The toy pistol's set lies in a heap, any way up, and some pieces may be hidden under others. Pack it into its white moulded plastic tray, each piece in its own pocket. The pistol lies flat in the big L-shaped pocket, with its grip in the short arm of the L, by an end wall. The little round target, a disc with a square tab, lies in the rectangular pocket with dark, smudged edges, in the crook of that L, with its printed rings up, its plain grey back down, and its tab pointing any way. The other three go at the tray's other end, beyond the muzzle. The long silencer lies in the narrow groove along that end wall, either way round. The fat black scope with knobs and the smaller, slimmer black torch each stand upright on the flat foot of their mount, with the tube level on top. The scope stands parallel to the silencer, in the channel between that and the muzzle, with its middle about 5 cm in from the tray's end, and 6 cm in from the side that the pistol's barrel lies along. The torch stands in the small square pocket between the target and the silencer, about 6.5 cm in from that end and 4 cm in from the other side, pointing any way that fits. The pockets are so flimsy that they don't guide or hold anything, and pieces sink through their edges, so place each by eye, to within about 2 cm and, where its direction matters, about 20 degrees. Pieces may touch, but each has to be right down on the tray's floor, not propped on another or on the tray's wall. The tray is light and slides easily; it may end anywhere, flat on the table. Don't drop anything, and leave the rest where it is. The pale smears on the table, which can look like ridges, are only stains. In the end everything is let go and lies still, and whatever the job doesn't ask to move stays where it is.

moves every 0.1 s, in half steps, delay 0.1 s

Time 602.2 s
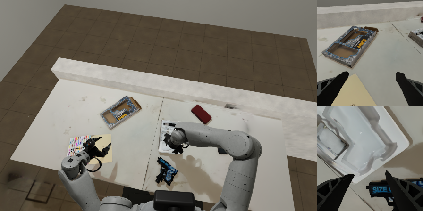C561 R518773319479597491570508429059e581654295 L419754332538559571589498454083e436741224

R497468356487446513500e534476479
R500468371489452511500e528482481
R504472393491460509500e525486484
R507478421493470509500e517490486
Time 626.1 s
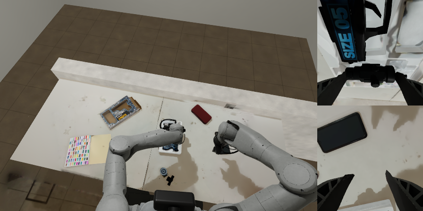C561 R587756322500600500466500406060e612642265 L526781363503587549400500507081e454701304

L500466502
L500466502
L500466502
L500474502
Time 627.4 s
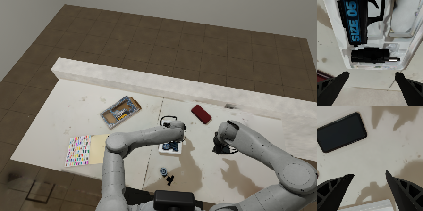C561 R587756322500600500466500406060e612642265 L527770363504587550400500507081e451694306

L508478499516540502500e466466503
L506476481519556506500e450452501
L498482452517566508500e437440496
L484496415509574511500e429432489
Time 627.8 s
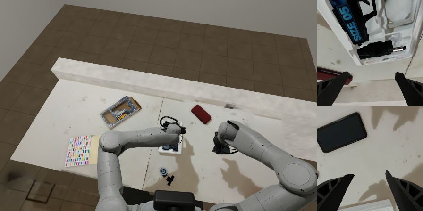C561 R587756322500600500466500406060e612642265 L529766360519581555408496539081e444687305

L463512379497576514500e424428481
L444522351487572515500e425432473
L430522332481564516500e429438466
L424518326477556514500e434446464
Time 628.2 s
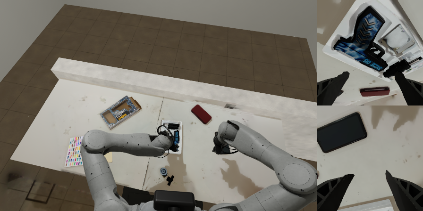C561 R587756322500600500466500406060e612642265 L523770333538586535442492581081e430675302

L429510342475544510500e444456463
L442504377479530508500e459468470
L465498425488518505500e476480480
L485498471496508502500e489492491
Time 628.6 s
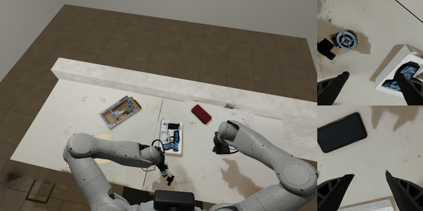C561 R587756322500600500466500406060e612642265 L510772303538592510468503595081e420667296

L496498496
hold
hold
hold
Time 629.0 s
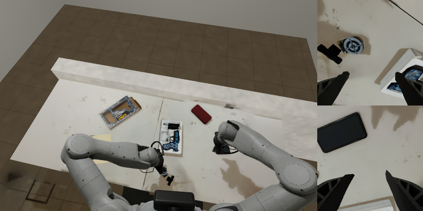C561 R587756322500600500466500406060e612642265 L509772301538592508470504595081e420666295

L506500495502508500500e507498505
L518502482504528504500e532488519
L529508463505556512500e568474538
L528514455508576521500e601464547
L512520457511584531500e621458545
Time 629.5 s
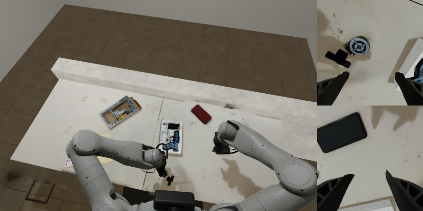C561 R587756322500600500466500406060e612642265 L513773296534594500497501600081e428663299

L491522465511584537500e630456534
L476520482514574539500e622460519
L474514498513556535500e601468509
L484506503508536523500e566480502
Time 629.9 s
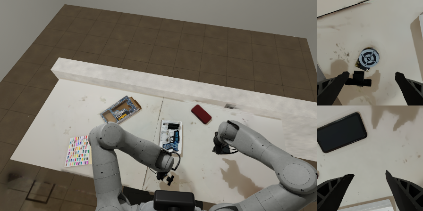C561 R587756322500600500466500406060e612642265 L510777289507600496550500587081e450655305

L494502505505514510500e528492499
L498502504
hold
hold
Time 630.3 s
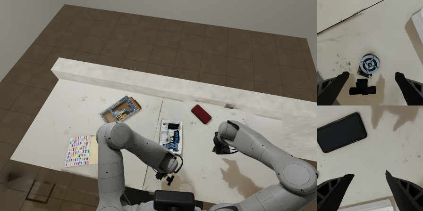C561 R587756322500600500466500406060e612642265 L509777290500600498559501581081e457653305

hold
hold
L500506498502516500481
L500512496504534502481
L497516494504540504488
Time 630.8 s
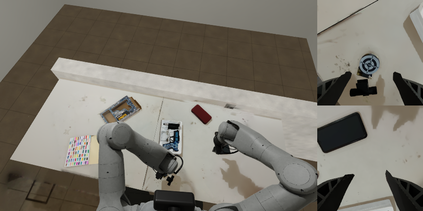C561 R587756322500600500466500406060e612642265 L509778290500600499565500576069e459653305

L498518496504540504500
L496524500502526504500
L496528502502514502500
L498530500502510500500
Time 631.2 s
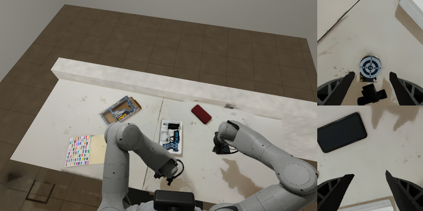C561 R587756322500600500466500406060e612642265 L509782290499600502580500560062e466652305

L500532498500510502500
L500522500500508502500
L500516500
L500514500
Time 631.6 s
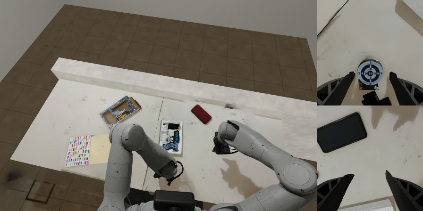C561 R587756322500600500466500406060e612642265 L509787290498600503584500555062e469655306

L500514500
L500510500
L502506500500500500460
L502502500500500500460
